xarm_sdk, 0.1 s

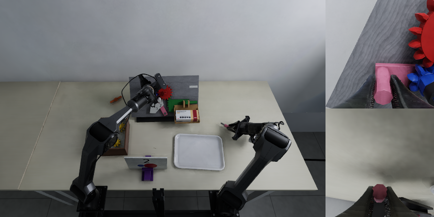R 388 -387 35, 41 56 -72, -82 58 -2, 15. L 528 67 204, 77 5 -64, -54 -50 -68, 19. Camera -168 -41 1030, 56 3 -83, 4 -100 -1
right.set_servo_cartesian([387.6, -387.4, 35.1, -178.2, 43.9, -124.1])
right.set_gripper_position(134)
left.set_servo_cartesian([528.1, 67.1, 203.5, -133.5, -21.1, -67.7])
left.set_gripper_position(168)

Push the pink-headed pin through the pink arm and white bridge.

right.set_servo_cartesian([351.8, -366.9, 66.7, -166.7, 31.1, -106.5])
right.set_gripper_position(0)
left.set_servo_cartesian([528.2, 67.0, 203.6, -133.5, -21.1, -67.8])
left.set_gripper_position(0)
